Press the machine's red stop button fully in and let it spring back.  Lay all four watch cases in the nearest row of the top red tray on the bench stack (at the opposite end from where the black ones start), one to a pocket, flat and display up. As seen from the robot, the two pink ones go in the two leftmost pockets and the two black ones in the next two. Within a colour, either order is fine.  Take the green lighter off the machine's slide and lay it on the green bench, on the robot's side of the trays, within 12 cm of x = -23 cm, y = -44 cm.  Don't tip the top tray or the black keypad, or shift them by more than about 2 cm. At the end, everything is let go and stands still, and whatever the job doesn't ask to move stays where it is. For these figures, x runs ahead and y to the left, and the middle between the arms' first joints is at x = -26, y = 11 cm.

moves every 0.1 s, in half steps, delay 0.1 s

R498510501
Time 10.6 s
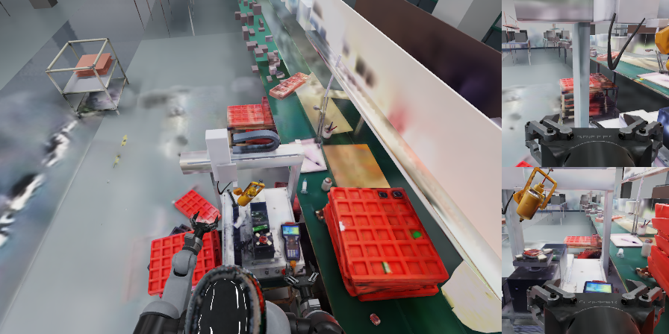C550 R543776343492526596600499508103e556726185 L439777407519526595598501480102e410771244

R497520499496502500500
R495544498485504500487e532510513
R491556499478508499487e538518518
R485568500467508499465
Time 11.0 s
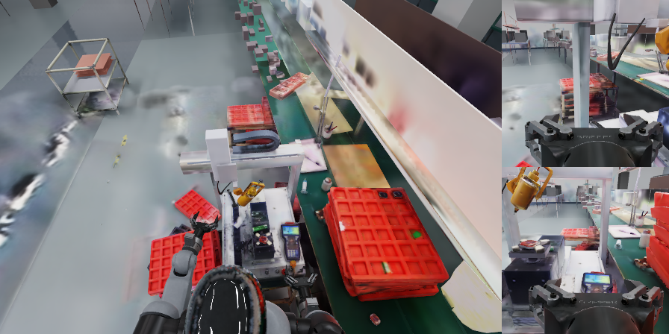C550 R543785342496535593600499504092e557730187 L439777407519526595598501480102e410771244

R483574501459512500472
R479572502457508501460
R474576500458500503463e522574556
R473576494461488501460e561562565
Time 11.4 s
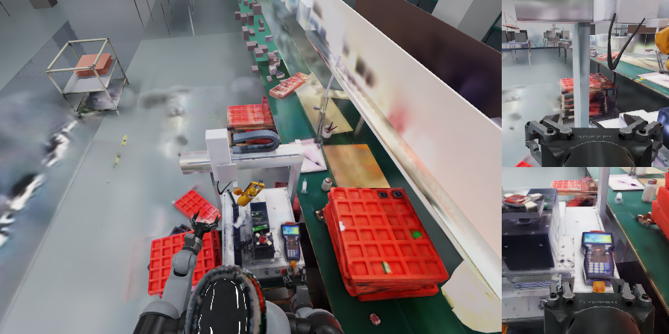C550 R539803341501565576600500499043e562740196 L439777407519526595598501480102e410771244

R470580487464474498465
R477574486465484495470
R482568488467492490483e692510674
R483560496475494491500e611516642
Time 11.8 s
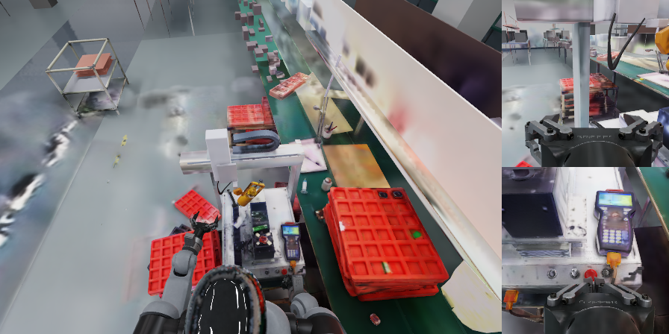C550 R533819337494582556600502508000e584747215 L439777407519526595598501480102e410771244

R494552511486498493500
R494536511492502497500
R495524509e522502545
R499512507e525494533
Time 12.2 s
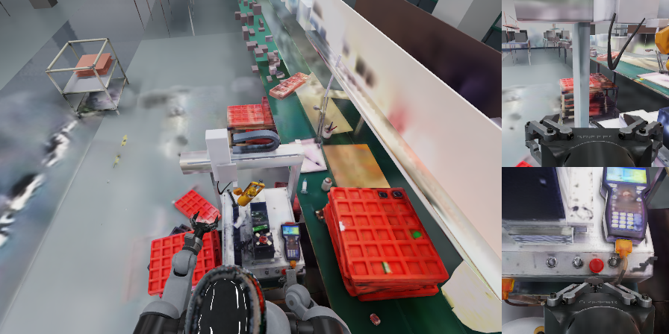C550 R532827339497586550600499508000e594750231 L439777407519526595598501480102e410771244

R505506502
R502502499
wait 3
R502502506
R503504512
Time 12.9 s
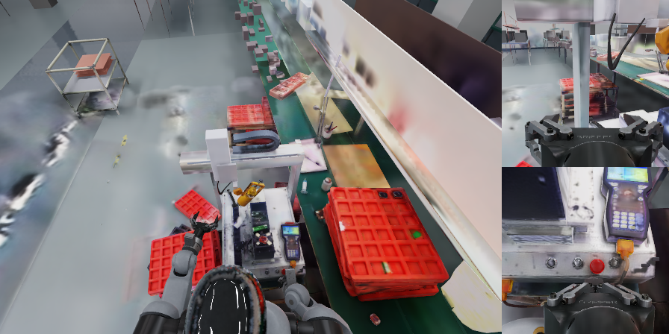C550 R532828339497586550600499508000e597750235 L439777407519526595598501480102e410771244

R503502512500498500500e528488536
R503502512e536482543
R509504516
R503504512
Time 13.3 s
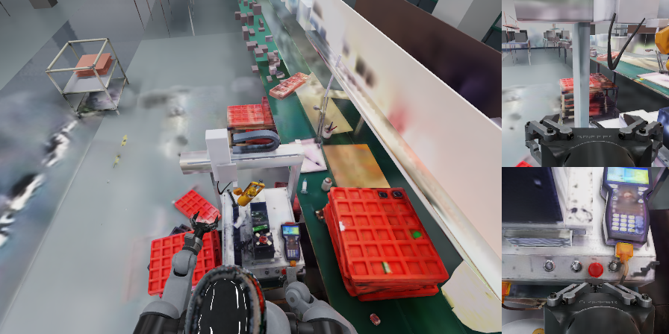C550 R533828342497586550600499509000e601748241 L439777407519526595598501480102e410771244

R502506510e522488532
R500506511e527484543
R506506515
R503508512
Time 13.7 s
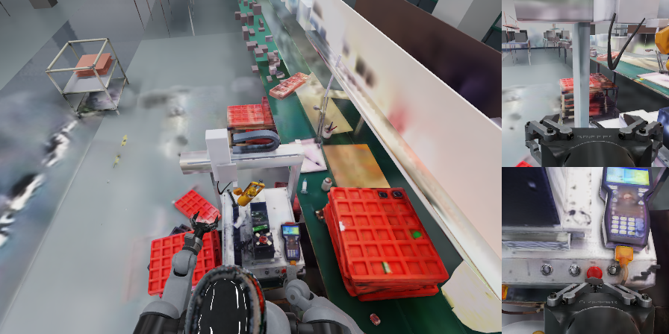C550 R533829344497586550600499509000e604747246 L439777407519526595598501480102e410771244

R501508506e516488528
R500506504e521486533
R502504506
R502504504
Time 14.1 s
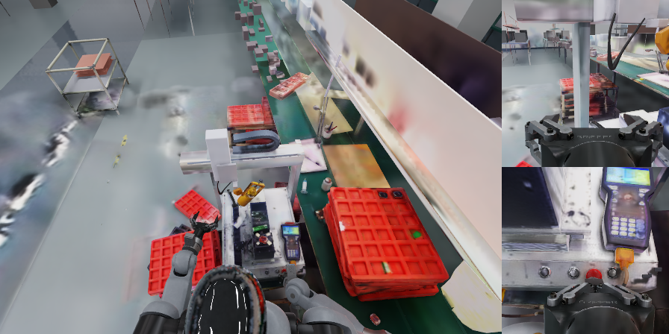C550 R533831345497586550600499509000e606745251 L439777407519526595598501480102e410771244

R499506503e511490519
R499506503e513488525
R502506504
R502506504
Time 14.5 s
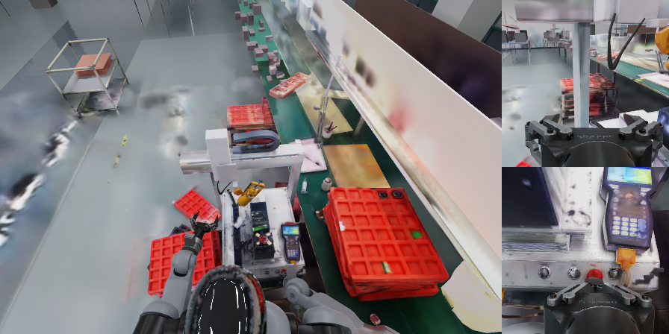C550 R533832345496586550600499509000e608744254 L439777407519526595598501480102e410771244

R502506504
R500504504e508492518
R500500500
R500500500
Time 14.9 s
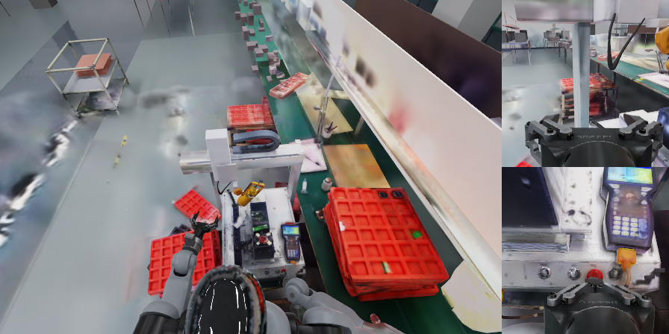C550 R533832345496586550600499509000e608744256 L439777407519526595598501480102e410771244

hold
hold
R501494497
R501488493
R498470486500498500500
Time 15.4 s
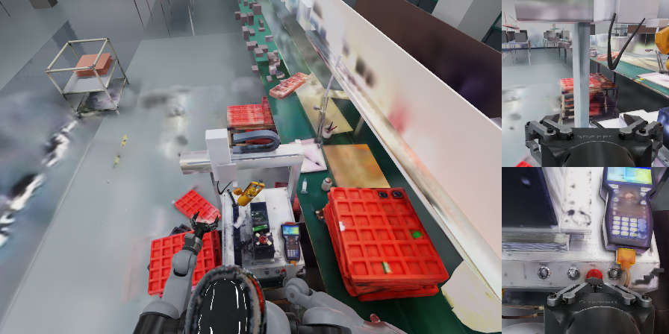C550 R533831345497586550600499509000e610742256 L439777407519526595598501480102e410771244

R498458481498496501500
R491438489496480502500e536450524
R487424499496468500500e543436540
R485408520498458496514
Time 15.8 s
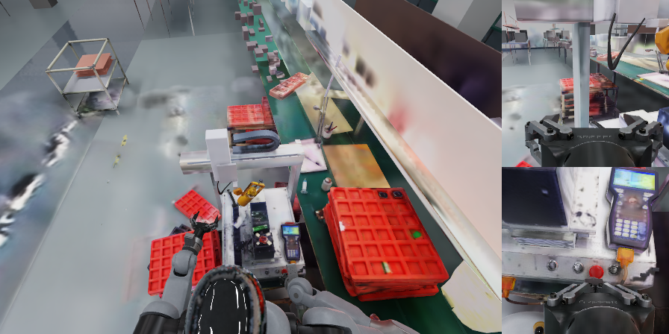C550 R532821342491588546598499522000e615733260 L439777407519526595598501480102e410771244

R476402526497450499512
R477392538504450500517e546386581
R481386547512452502509
R480384545512452503517
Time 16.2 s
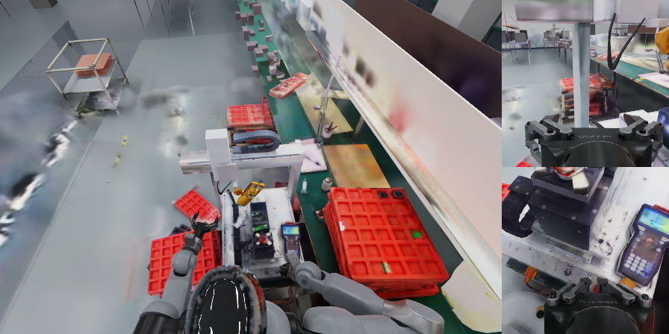C550 R525802346474588540584500554017e622715272 L439777407519526595598501480102e410771244

R484380553512454503514e518364547
R478380555511450504515e505366552
R474378561508446503509e492358562
R470390567506440498511e477374584
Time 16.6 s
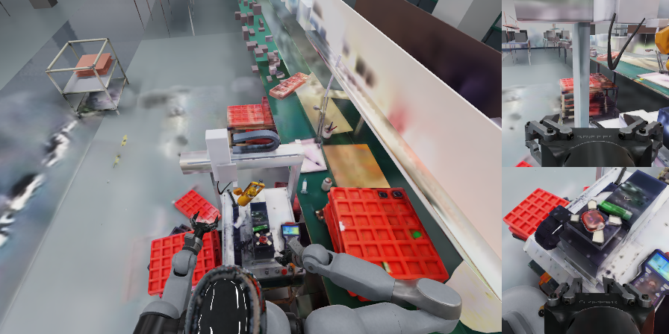C550 R519783353458585534564501577036e624692284 L439777407519526595598501480102e410771244

R466404569503436492508e463386601
R471438569502450490505e452412601
R468472553501460491500
R470498537499470492500
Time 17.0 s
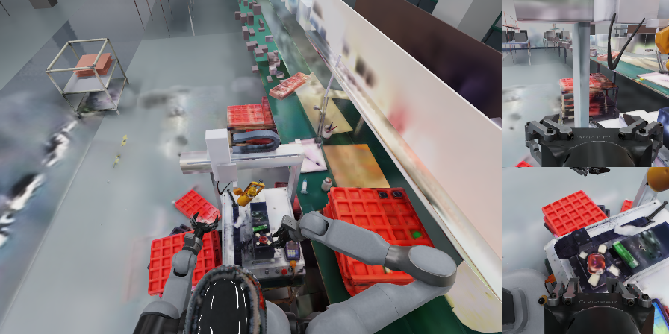C550 R511770362452586515529499596043e617675301 L439777407519526595598501480102e410771244

R470510531499478494500
R477518517500488496500e458462549
R486518508e468462531
R499510503
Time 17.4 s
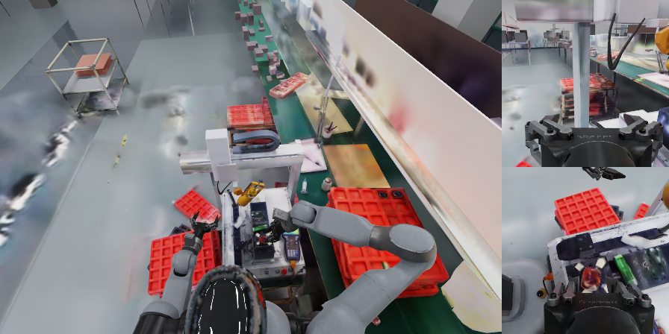C550 R506772366453588510519499598043e610669312 L439777407519526595598501480102e410771244

hold
hold
hold
R496504500
R491508499
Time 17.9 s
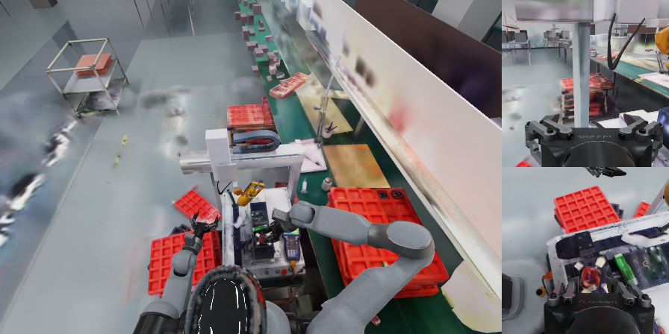C550 R506773366454588511519498598043e608667313 L439777407519526595598501480102e410771244

R492508497e483478512
R495510498e480472513
R500514500499498498500
R500510500
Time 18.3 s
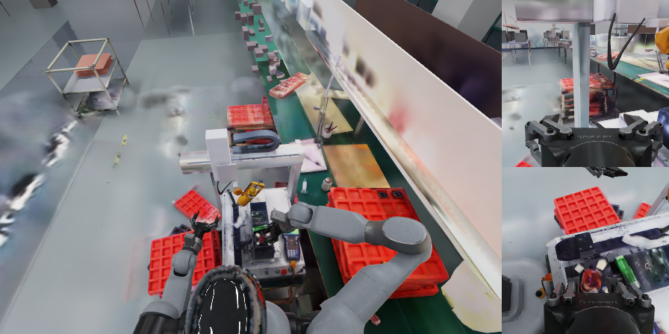C550 R504775366453588510519499598043e605664315 L439777407519526595598501480102e410771244

R500510500
R500514500e484482509
R501518497e481480512
R504516500
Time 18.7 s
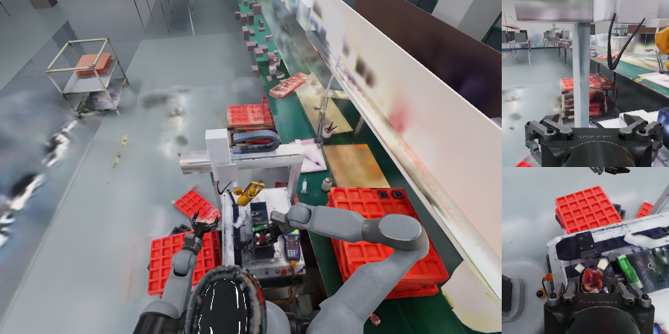C550 R504777366453588509518499598043e603663317 L439777407519526595598501480102e410771244

R502510499500500500480
R499504498500500500480
R500502500500500500486
R500502500500500500487
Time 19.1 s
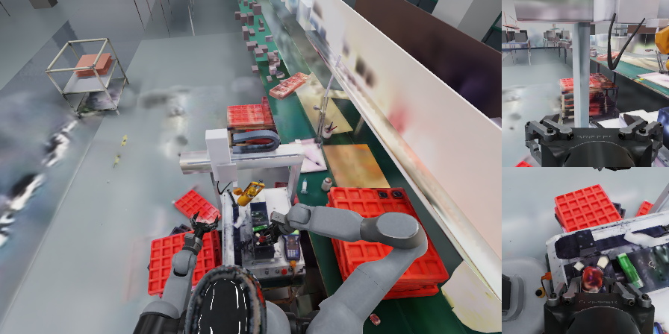C550 R504778366453588510519499598036e603662317 L439777407519526595598501480102e410771244

R501502497500500500487
R501502497500500500487
R499500498
R500500500
hold
R499500498
R499494498
R500486500
R504468498
R506452499e503466477
R529446492500502511490e531474445
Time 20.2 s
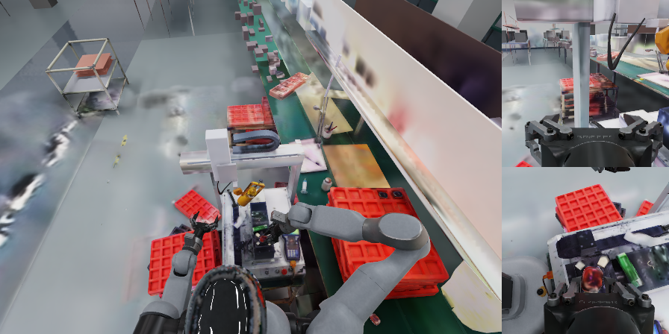C550 R505773366453588509519500598036e606661312 L439777407519526595598501480102e410771244

R556450484501502517490
R591458474501508522490
R605456466502510525490
R613454458502516525490
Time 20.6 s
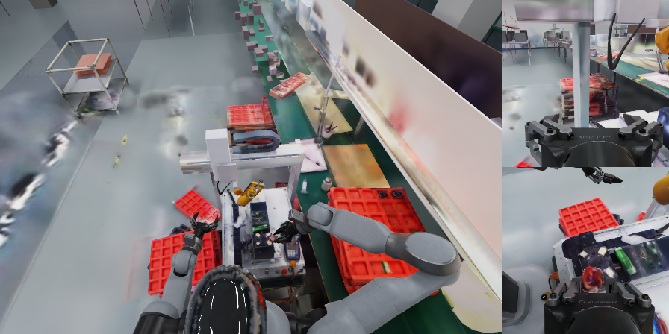C550 R522764360442580511521502598036e617667290 L439777407519526595598501480102e410771244

R610452457504520524490e568644294
R604450458505530522490e533718279
R601446461508538518490
R588442462511542515490
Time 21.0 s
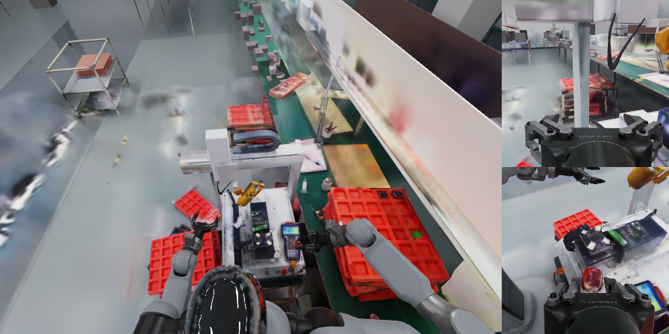C550 R546757349436573524539504592036e624696251 L439777407519526595598501480102e410771244

R590444466511546510490
R591456459506548504490e432544366
R593464458504550498490e448448364
R591476454496550491490
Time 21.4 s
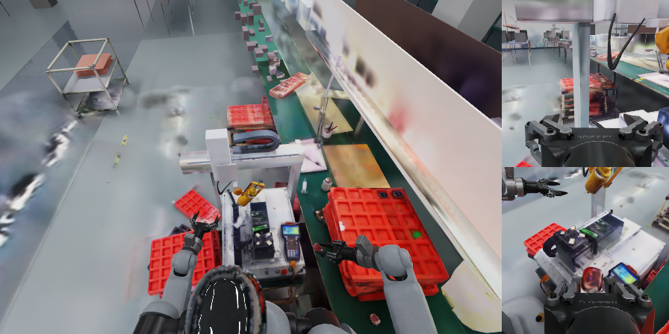C550 R565747343446569549569502573036e611713221 L439777407519526595598501480102e410771244

R591484452491550489490
R586490452486548487490
R584494453482548488490e448318440
R579498455479546487490e448318470
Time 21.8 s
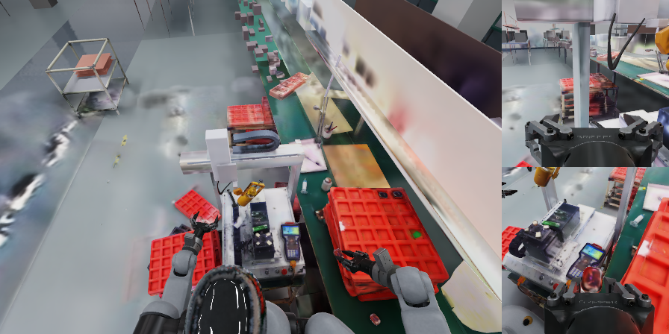C550 R584744335471576559591502542036e602686203 L439777407519526595598501480102e410771244

R580502457477546488490
R567506464479538492490
R557508471482534493490e469382529
R546512480485528496490e480406535
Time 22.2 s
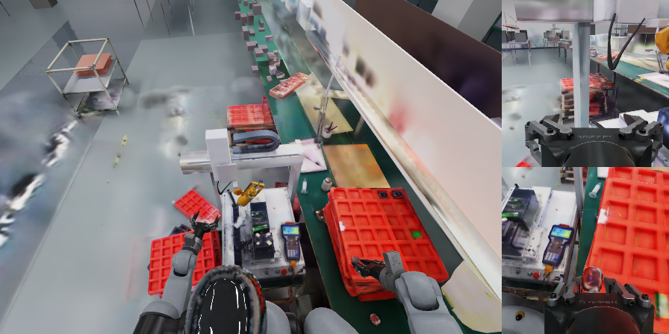C550 R599744329493585553599500513036e594659202 L439777407519526595598501480102e410771244

R537518484486520497490
R522518495493512499490
R511516504497506499490e498458531
R500510504e494458527
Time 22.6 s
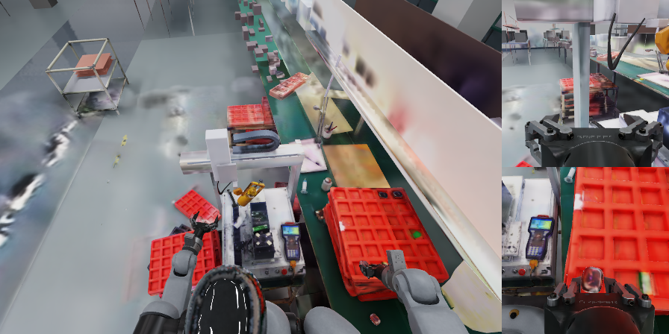C550 R604748328500587548600499502036e593649207 L439777407519526595598501480102e410771244

R503504497
hold
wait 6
R502506499
R504512498502502499490
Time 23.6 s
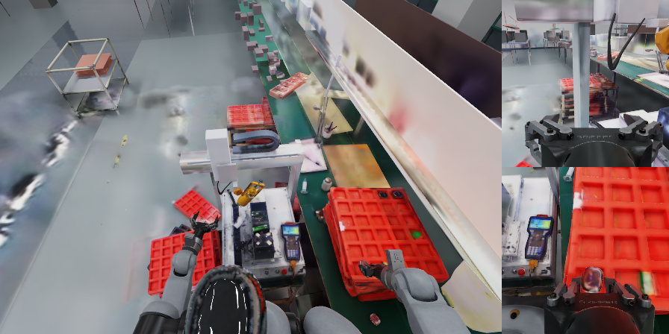C550 R604749327500588548600499502036e592643210 L439777407519526595598501480102e410771244

R505516496500504500490e489460524
R498512496e484446533
R500516489
R498516494
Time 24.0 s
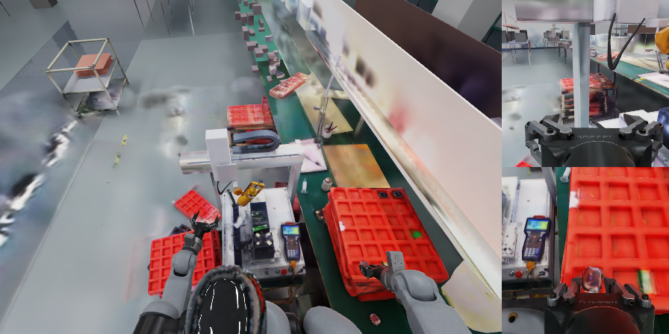C550 R605751327501588548600499500036e591638215 L439777407519526595598501480102e410771244

R497514497e492464532
R493516499e491458539
R497520493
R496516495
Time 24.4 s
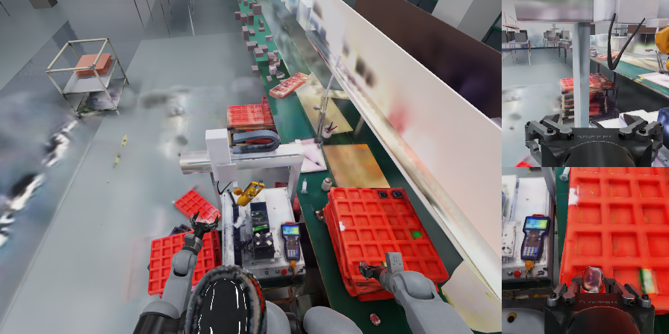C550 R605753327501588548600498500036e590633219 L439777407519526595598501480102e410771244

R495508498501500502514e497488514
R497504497e496486511
R498506494
R497504497498500501493
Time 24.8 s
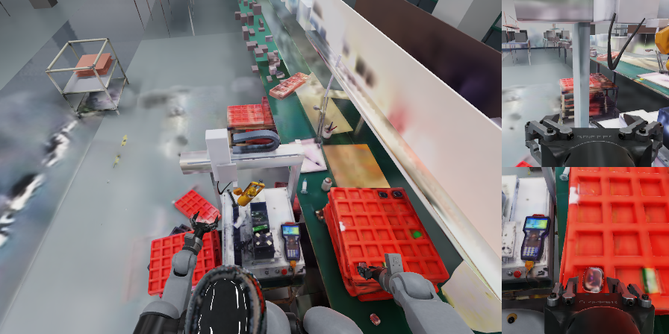C550 R605754327501587549600499500048e590632221 L439777407519526595598501480102e410771244

R497504497498500501491
R497502499500500500493
hold
hold
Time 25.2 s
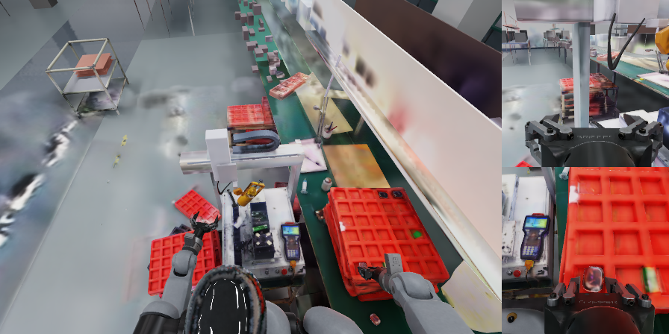C550 R605754327501588548600499500040e590632221 L439777407519526595598501480102e410771244

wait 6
R500492500
R500486500
R498470505502496499500
R493458509504494498500e467470503
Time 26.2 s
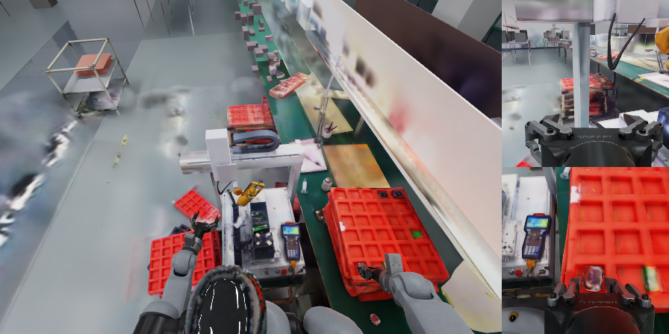C550 R603752326499588548600500501039e589631220 L439777407519526595598501480102e410771244

R480462524510482498500e479478507
R463476531513470501500
R444486546517462504500
R436490558519456505500
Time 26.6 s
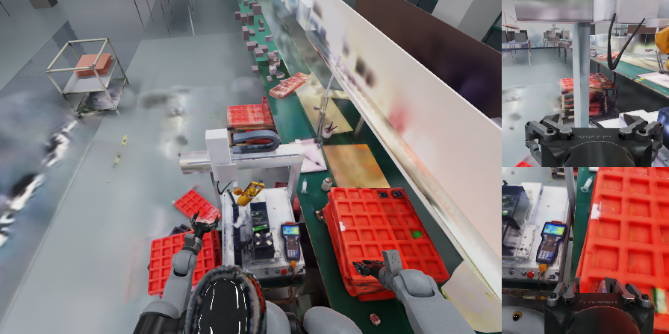C550 R595746333489583555598500521039e589631222 L439777407519526595598501480102e410771244

R427498564519454509500
R427504568519454509500
R422514573515454509500
R419520574512454508500
